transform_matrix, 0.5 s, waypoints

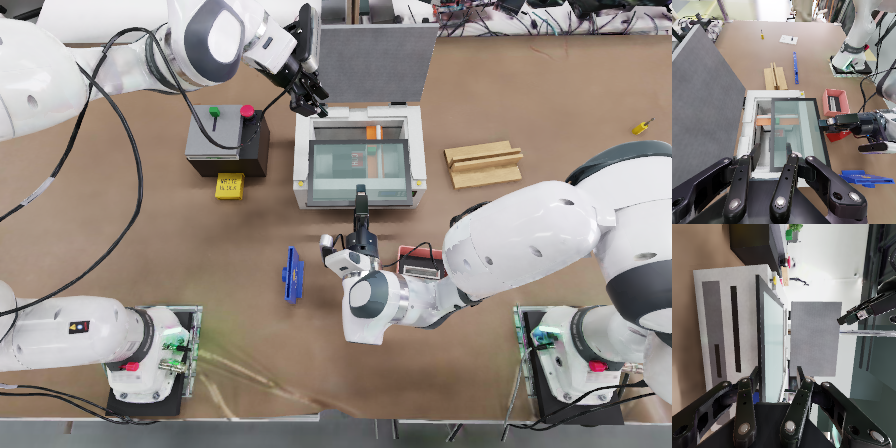R 325 -10 164, 99 -2 -14, 14 1 99, 58. L 472 78 318, -2 -53 -85, -100 2 1, 41. Camera -14 35 938, 32 2 -95, 0 -100 -2
right matrix: 0.018 0.137 0.990 0.325 1.000 0.007 -0.019 -0.010 -0.010 0.991 -0.137 0.164; gripper: 0.058
left matrix: -0.017 -1.000 -0.018 0.472 -0.848 0.024 -0.529 0.078 0.530 0.006 -0.848 0.318; gripper: 0.041

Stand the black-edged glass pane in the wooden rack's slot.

right matrix: 0.015 0.139 0.990 0.324 1.000 0.003 -0.016 -0.010 -0.005 0.990 -0.139 0.164; gripper: 0.000
left gripper: 0.040
